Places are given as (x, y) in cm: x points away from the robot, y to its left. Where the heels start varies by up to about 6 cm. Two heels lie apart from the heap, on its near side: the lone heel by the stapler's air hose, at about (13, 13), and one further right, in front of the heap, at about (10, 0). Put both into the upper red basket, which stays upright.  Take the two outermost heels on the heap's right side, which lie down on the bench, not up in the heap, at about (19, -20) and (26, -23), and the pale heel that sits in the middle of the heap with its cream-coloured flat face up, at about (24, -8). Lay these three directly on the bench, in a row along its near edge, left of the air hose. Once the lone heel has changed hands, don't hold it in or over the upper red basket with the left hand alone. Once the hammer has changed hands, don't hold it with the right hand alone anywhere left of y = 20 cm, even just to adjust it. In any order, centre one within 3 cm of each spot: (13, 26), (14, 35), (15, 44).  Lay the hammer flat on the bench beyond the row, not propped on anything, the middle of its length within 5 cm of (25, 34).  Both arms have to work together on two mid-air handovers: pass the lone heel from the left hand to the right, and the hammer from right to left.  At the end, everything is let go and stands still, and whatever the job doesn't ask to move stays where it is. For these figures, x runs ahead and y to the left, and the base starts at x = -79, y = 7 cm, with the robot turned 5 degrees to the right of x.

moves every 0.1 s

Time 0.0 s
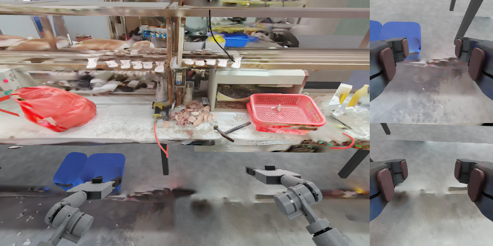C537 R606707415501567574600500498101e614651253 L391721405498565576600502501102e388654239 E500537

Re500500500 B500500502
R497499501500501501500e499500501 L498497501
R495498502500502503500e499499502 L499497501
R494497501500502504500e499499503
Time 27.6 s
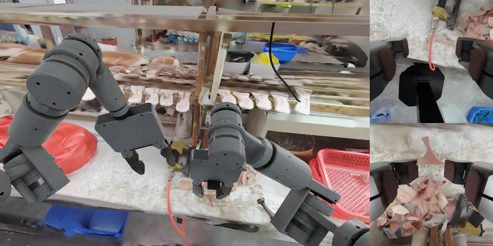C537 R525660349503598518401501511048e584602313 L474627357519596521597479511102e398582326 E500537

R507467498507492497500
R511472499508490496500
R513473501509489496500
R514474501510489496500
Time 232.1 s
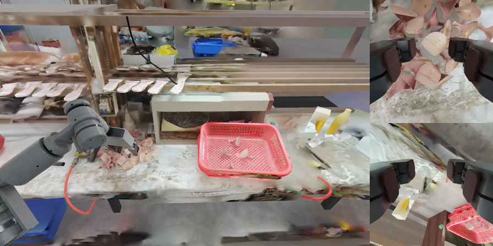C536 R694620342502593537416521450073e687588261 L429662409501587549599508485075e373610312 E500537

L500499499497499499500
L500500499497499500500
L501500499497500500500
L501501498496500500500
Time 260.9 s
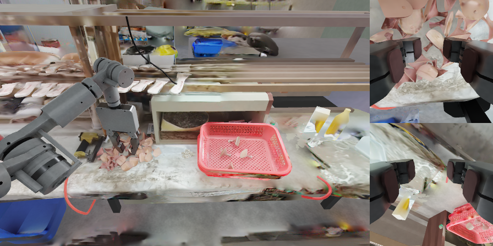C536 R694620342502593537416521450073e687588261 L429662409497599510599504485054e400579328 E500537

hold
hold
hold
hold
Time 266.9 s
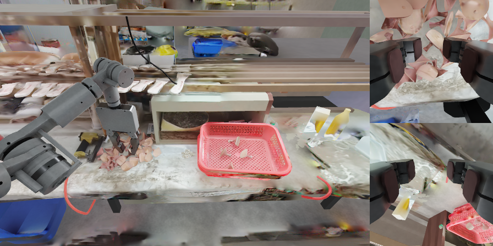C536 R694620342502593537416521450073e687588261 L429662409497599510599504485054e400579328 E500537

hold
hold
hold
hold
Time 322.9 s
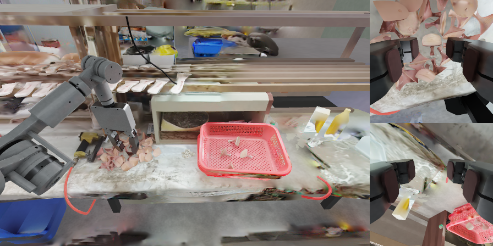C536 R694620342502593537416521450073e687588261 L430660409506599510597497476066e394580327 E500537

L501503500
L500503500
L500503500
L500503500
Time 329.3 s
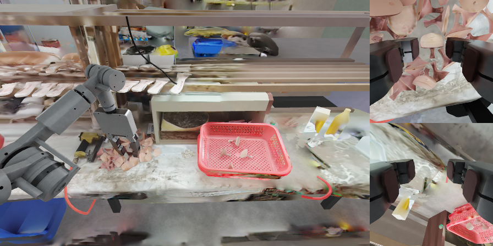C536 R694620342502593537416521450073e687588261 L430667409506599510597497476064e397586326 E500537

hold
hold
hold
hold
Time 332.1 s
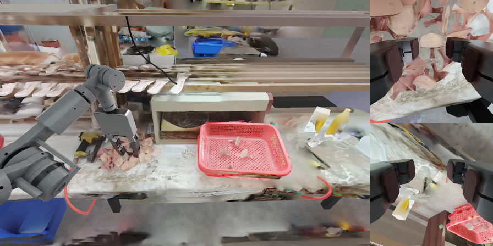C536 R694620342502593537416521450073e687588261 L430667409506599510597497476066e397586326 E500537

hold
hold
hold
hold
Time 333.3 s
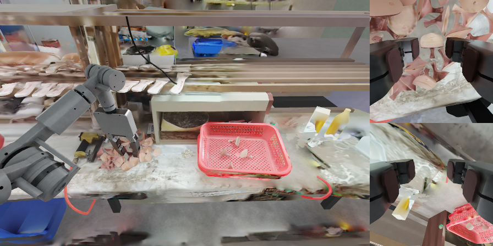C536 R694620342502593537416521450073e687588261 L430667409506599510597497476064e397586326 E500537

hold
hold
hold
hold
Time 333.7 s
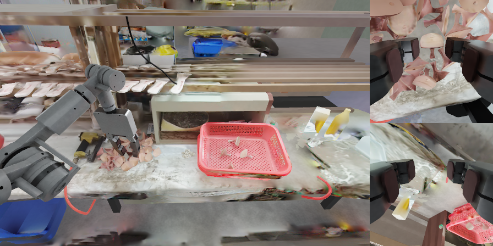C536 R694620342502593537416521450073e687588261 L430667409506599510597497476065e397586326 E500537

hold
hold
hold
hold
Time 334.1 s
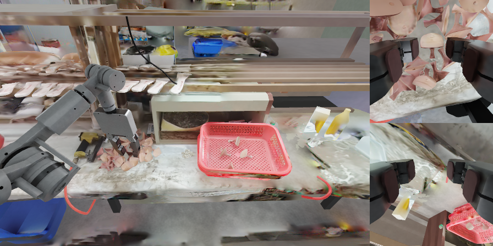C536 R694620342502593537416521450073e687588261 L430667409506599510597497476066e397586326 E500537

hold
hold
hold
hold
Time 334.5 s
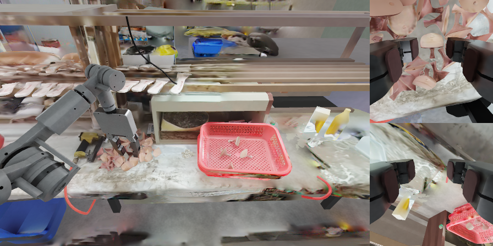C536 R694620342502593537416521450073e687588261 L430667409506599510597497476066e397586326 E500537

hold
hold
hold
hold
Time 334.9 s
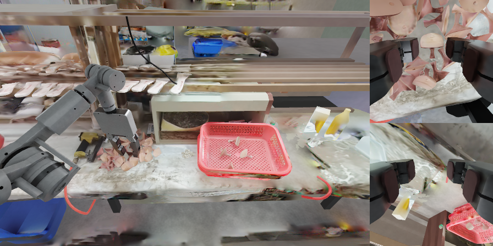C536 R694620342502593537416521450073e687588261 L430667409506599510597497476064e397586326 E500537

L500499500500500500488
L500499500500500500491
L500500501500500500496
L500501500500500500493
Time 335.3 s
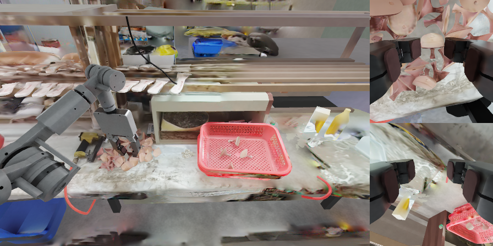C536 R694620342502593537416521450073e687588261 L430667409506599510597497476046e397586326 E500537

L500500500500500500506
hold
L500498500
L500498500
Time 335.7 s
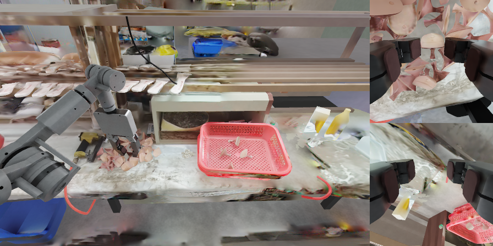C536 R694620342502593537416521450073e687588261 L430667409506599510597497476046e397586326 E500537

L500498500
L500497500
L500498500
L500497500
L500497499
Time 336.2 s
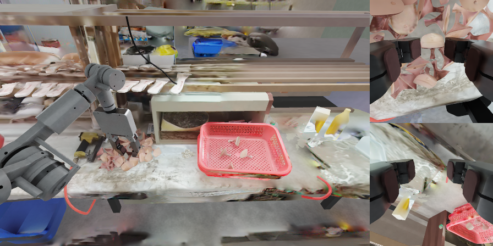C536 R694620342502593537416521450073e687588261 L430666409505599510597497476046e397585326 E500537

L500498500
L500498500
L499498500
L500498500
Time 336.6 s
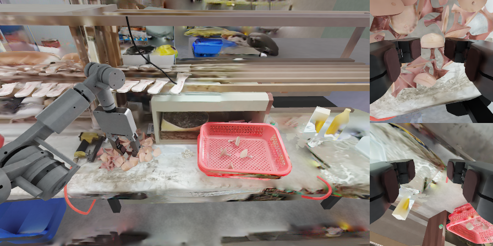C536 R694620342502593537416521450073e687588261 L430665409505599510597497476046e397585326 E500537

L500497500
L500498500
hold
hold
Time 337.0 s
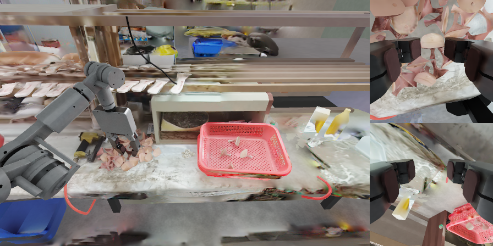C536 R694620342502593537416521450073e687588261 L430665409505599510597497476046e397585326 E500537

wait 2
L498484497502500501500
L496468495504500501500
L492462489506493500500
L486462482506486500500
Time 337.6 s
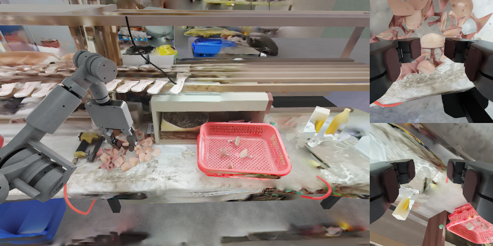C536 R694620342502593537416521450073e687588261 L427651405504599516599499484045e394587325 E500537

L484465478506485500500
L483466477506484500500
L483466477506484499500
L484465477506484499500
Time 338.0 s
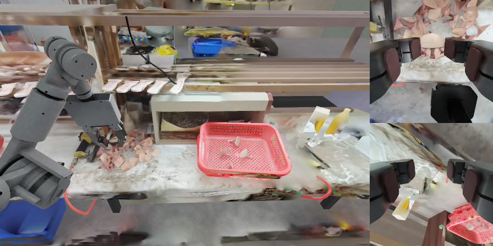C536 R694620342502593537416521450073e687588261 L419636395498597525600499509045e393592324 E500537

L491480487503491500500
L500495497
hold
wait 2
L487505501499498500500e492502499
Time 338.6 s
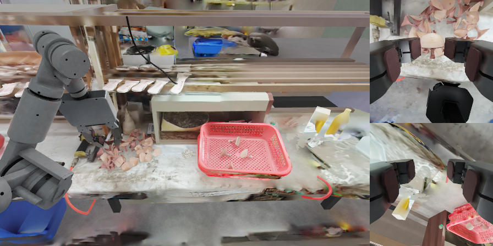C536 R694620342502593537416521450073e687588261 L417633393497596526599499514045e392593323 E500537

L453517502497492499500e473506495
L410531500494483499500e450510488
L372539492492476499500e432510480
L348538479492473499500e421507471
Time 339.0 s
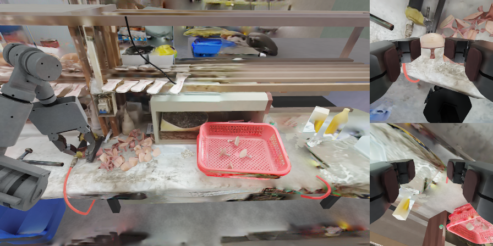C536 R694620342502593537416521450073e687588261 L376646391494598517592499539045e372596317 E500537

L338531465494471499500e419502463
L343519455497471500500e424496458
L362507451499474500500e436491459
L393499455500480501500e452489466
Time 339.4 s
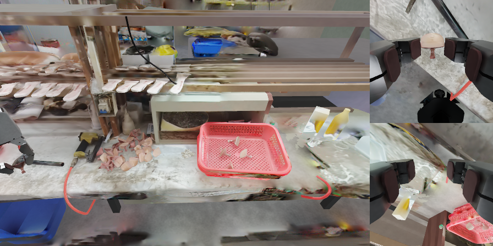C536 R694620342502593537416521450073e687588262 L316652373489599509570501571046e344595302 E500537

L435497470500488501500e472491478
L475499487500496500500e489496492
L495500497
hold
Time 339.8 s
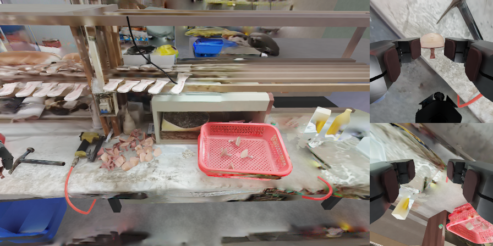C536 R694620342502593537416521450073e687588261 L305652368488599509565501576045e338593297 E500537

hold
hold
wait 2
L500506501
L500512501
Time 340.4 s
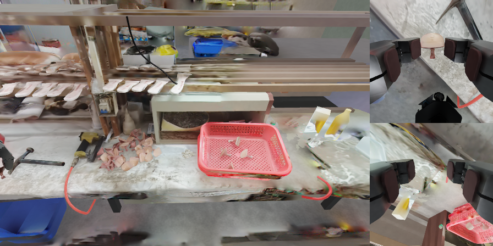C536 R694620342502593537416521450073e687588261 L305653368488599509565501576045e338594297 E500537

L499514501
L499514501
L499514500
L500515500
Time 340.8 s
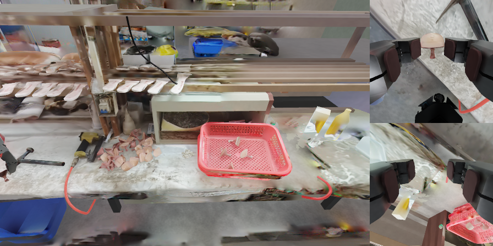C536 R694620342502593537416521450073e687588261 L304659369488599509565501576045e338597295 E500537

L500515501499499500500
L499515501
L500509501
L500509500
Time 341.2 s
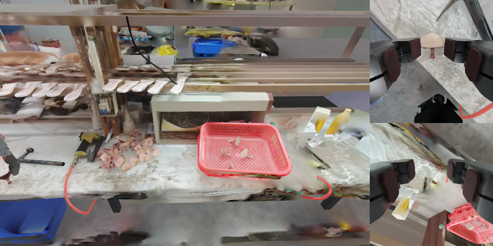C536 R694620342502593537416521450073e687588261 L304664370488599508565501576045e339599295 E500537

L498512501
L499510500
L500503499500500500535
L500500500500500500535
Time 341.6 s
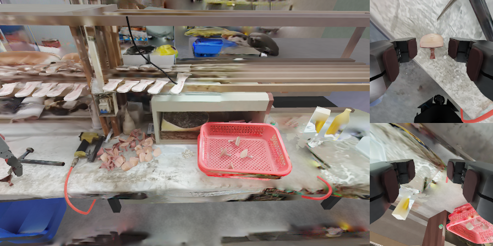C536 R694620342502593537416521450073e687588261 L304667369489599508564501576073e339600294 E500537

L500500500500500500510
hold
L502481498500500500506
L505462497
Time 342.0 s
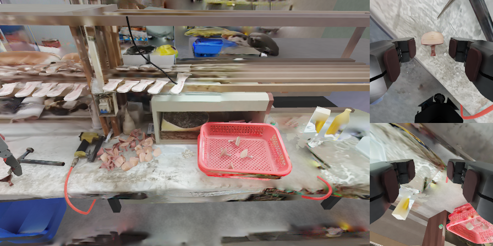C536 R694620342502593537416521450073e687588261 L305663368489599507565502576077e339599295 E500537

L510455502503501501500
L515457503505501501500
L520459504506501501500
L522460505507502501500
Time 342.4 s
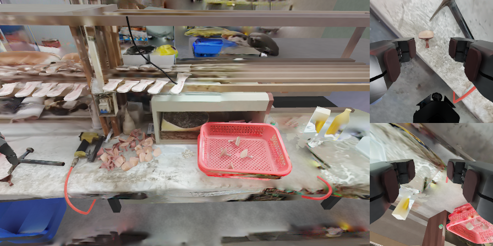C536 R694620342502593537416521450073e687588261 L311645369487598514566498575078e340595298 E500537

L523461505507502502500
L523460505507501502500
L514477504504501500500
L504493503
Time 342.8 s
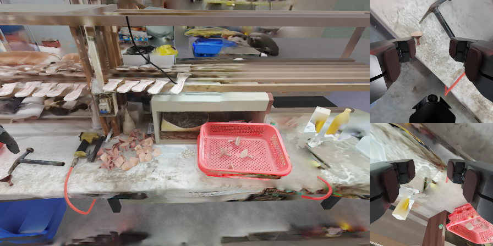C536 R694620342502593537416521450073e687588261 L318632371486597522567493574077e342593301 E500537

hold
hold
hold
hold
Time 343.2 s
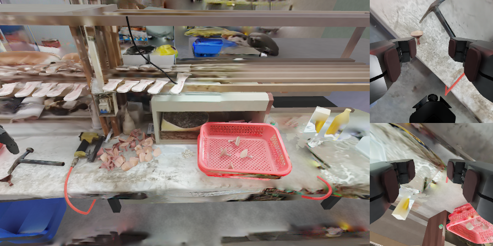C536 R694620342502593537416521450073e687588261 L318632371486597521567493574077e342593301 E500537

hold
hold
hold
hold
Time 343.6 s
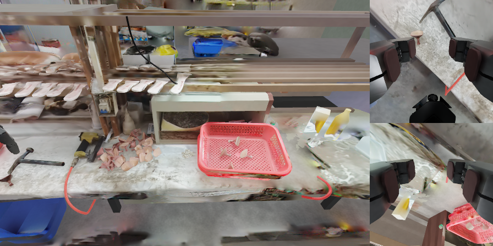C536 R694620342502593537416521450073e687588261 L318632371486597521567493574078e342593301 E500537

hold
hold
hold
hold
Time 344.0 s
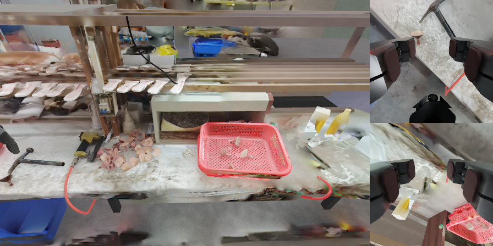C536 R694620342502593537416521450073e687588261 L318632371486597521567493574077e342593301 E500537

hold
hold
hold
hold
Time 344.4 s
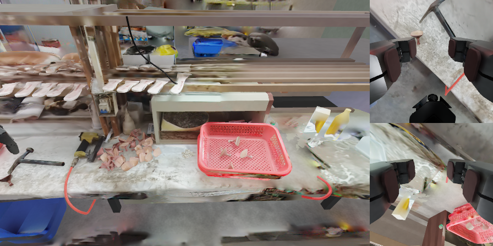C536 R694620342502593537416521450073e687588261 L318632371486597521567493574077e342593301 E500537

hold
hold
hold
hold
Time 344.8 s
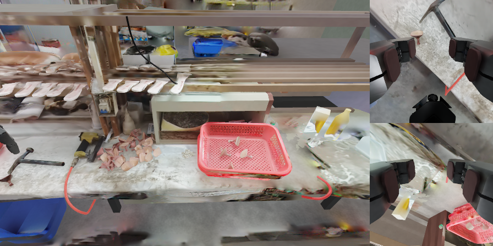C536 R694620342502593537416521450073e687588261 L318632371486597521567493574078e342593301 E500537

hold
hold
hold
hold
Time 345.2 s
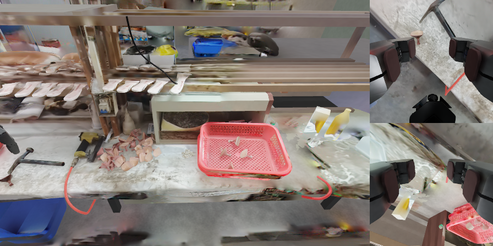C536 R694620342502593537416521450073e687588261 L318632371486597521567493574077e342593301 E500537

hold
hold
hold
L509504505e504502502
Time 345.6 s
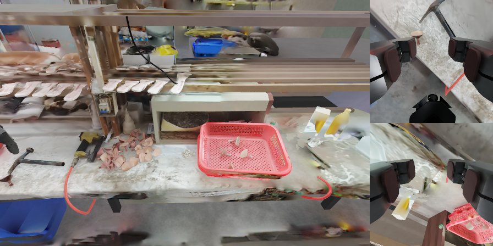C536 R694620342502593537416521450073e687588261 L319633371486597521567493574077e343593302 E500537

L534513518498501497500e515503512
L567523534496502493500e530500524
L598528544494503491500e545497533
L622528546493504492500e557493538
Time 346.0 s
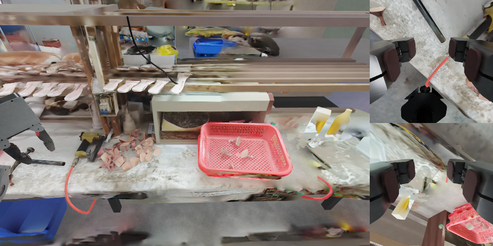C536 R694620342502593537416521450073e687588261 L351643386496599515567491573078e357592312 E500537

L636523541493504495500e567487538
L641516531493504497500e572481534
L635509520494504500500e573475528
L620502510496503503500e570474520
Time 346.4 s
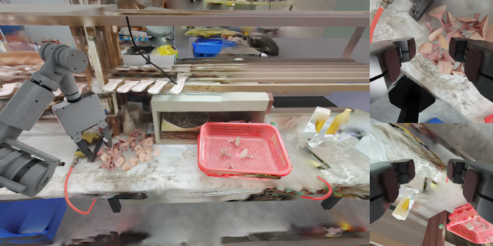C536 R694620341502593537416521450073e687588261 L407649397499600506570496571077e385585325 E500537

L599498503499502504500e561476513
L573496500500501504500e546481506
L542497499e528487503
L516498500e510495501
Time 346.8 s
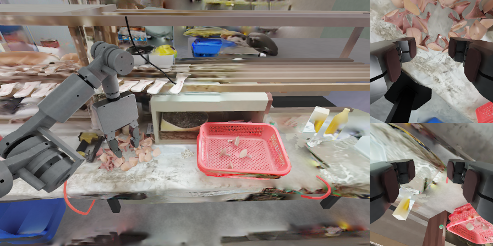C536 R694620342502593537416521450073e687588261 L433648398496600505571499570077e403577328 E500537

L502500500
hold
hold
hold
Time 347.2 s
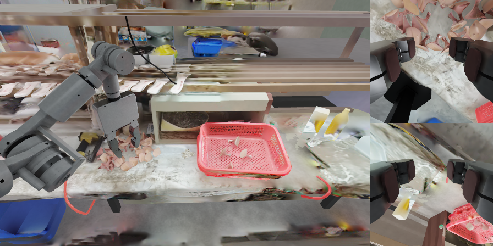C536 R694620342502593537416521450073e687588261 L434648398495600505571499570078e403577328 E500537

hold
hold
hold
hold
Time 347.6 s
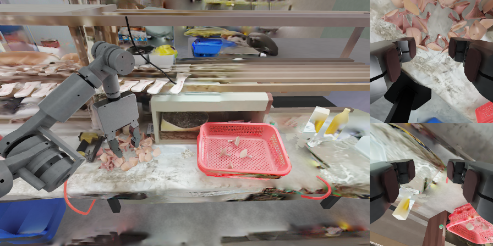C536 R694620342502593537416521450073e687588261 L434648398495600505571499571076e403577328 E500537

hold
hold
hold
hold
